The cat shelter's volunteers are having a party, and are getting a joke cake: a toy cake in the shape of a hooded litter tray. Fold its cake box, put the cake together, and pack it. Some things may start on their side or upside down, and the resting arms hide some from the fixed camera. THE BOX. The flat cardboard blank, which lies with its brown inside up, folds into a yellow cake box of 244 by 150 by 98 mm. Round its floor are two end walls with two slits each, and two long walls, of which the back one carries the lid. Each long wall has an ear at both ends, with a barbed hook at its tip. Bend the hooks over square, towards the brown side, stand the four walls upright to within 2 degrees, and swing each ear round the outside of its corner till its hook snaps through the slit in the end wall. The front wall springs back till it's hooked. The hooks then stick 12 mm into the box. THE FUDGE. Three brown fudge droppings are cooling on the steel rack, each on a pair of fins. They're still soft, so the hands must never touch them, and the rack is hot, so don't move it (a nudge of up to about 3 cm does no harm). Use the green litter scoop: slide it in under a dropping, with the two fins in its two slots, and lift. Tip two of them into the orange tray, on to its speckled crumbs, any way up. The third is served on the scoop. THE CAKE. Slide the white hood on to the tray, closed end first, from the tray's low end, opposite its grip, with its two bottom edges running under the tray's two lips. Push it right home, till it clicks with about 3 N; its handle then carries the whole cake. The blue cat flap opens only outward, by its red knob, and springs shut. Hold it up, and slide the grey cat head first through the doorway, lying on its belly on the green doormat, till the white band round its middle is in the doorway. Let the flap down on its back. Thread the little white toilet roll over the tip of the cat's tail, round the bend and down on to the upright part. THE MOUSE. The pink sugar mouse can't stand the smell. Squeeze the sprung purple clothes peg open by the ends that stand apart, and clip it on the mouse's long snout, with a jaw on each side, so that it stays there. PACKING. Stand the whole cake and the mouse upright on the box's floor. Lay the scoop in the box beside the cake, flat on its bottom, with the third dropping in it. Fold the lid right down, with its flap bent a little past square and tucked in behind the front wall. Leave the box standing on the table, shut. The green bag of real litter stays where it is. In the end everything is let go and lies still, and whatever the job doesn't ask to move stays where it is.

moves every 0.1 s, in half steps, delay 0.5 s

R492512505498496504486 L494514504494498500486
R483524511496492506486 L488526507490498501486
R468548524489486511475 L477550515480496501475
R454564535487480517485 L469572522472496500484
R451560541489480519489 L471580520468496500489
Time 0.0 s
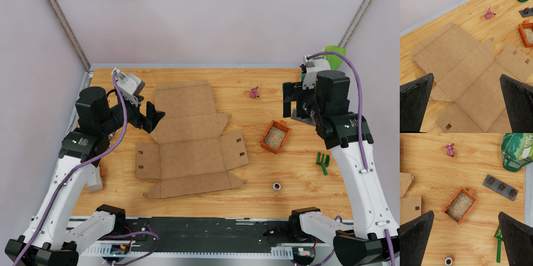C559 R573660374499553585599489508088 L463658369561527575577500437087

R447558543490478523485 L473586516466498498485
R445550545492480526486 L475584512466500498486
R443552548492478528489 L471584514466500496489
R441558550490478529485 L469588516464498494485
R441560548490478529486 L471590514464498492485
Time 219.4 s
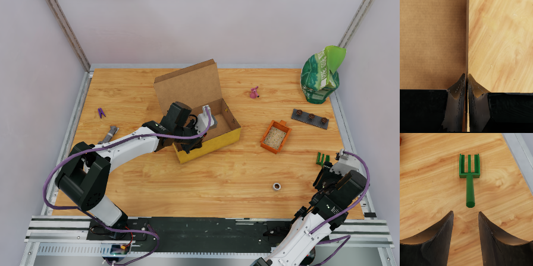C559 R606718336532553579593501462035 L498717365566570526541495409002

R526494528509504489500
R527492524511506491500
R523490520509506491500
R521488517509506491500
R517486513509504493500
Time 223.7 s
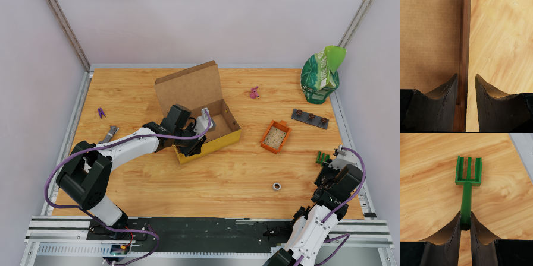C559 R609720343531552579593502463012 L495722361562576520543488411023

R480480567502508496490 L531396542529506486500
R491468576509516493490 L533390544531506484500
R495458584515518491490 L531390542531506484500
R488454595517516491490 L529390540531506484500
R479456601521514491490 L529396540533506482500
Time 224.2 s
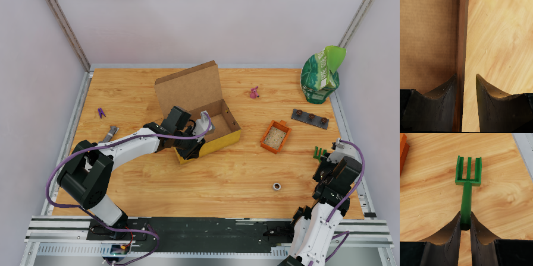C559 R602720347523558578595503470012 L494722359560578517544486411023

R486456597523516491490 L529402540533506482500
R488456589522516493490 L529410540533506482500
R491460576522514495490 L531414540533506482500
R496464564520512495490 L533414542535506482500
R498466556520510495490 L533414544535506480500
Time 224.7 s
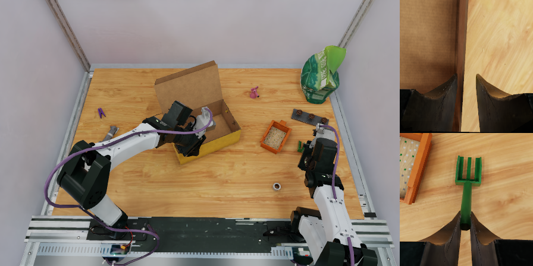C559 R593723359522563574596500472012 L494717360559579517544485412023

R501466552518510495490 L533414544535508480500
R501466546518508497490 L533414544535508480500
R499468542516508497490 L533414544535508480500
R499468540516508497490 L533414544535508480500
R502468536516508497490 L533414544535508482500
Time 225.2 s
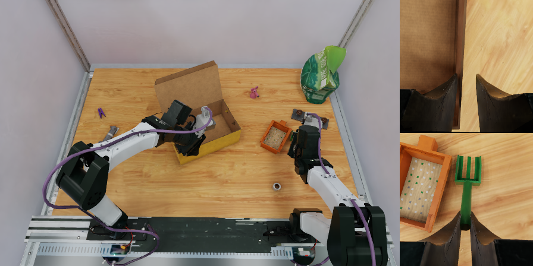C559 R589724369524562575595499470012 L494717359559579516545485412023

R504472532514506497490 L531420540533506482500
R506476532514506497490 L526438534529506486500
R506474528514506497490 L519464523521504491500
R506474526512506497490 L517476519516504493500
R505472520512506499490 L517476519516504493500
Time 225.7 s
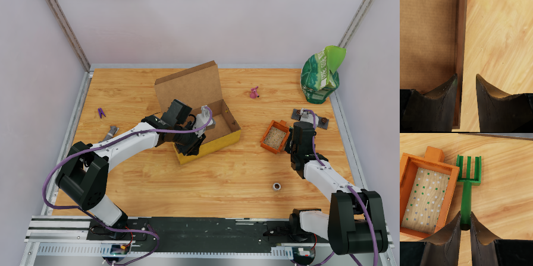C559 R587724373525560576595498470012 L495715360560578517544486412023

R505472518512506499490 L517476519516504493500
R505472518512506499490 L517476519516504493500
R505472518512504499490 L517478519516504493500
R505472518510504499490 L515478519516504495500
R505472518510504499490 L509482517512502497500
